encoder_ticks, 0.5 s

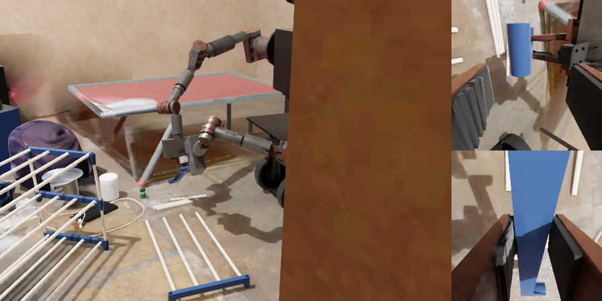R joints -14 96 -39 -31 130 50 -54, 519 -74 213, -1 22 -98, 100 4 0, 21. L joints -115 -94 110 -80 -48 73 -34, 514 51 291, 2 -79 -62, 2 -62 79, 46. Camera 942 1677 958, -32 -88 -34, -94 34 0
1893,3143,1602,1700,3531,2622,1435,21,741,978,3298,1133,1497,2880,1658,46

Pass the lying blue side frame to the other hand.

1892,3143,1603,1696,3532,2619,1439,0,741,978,3297,1133,1497,2880,1658,45
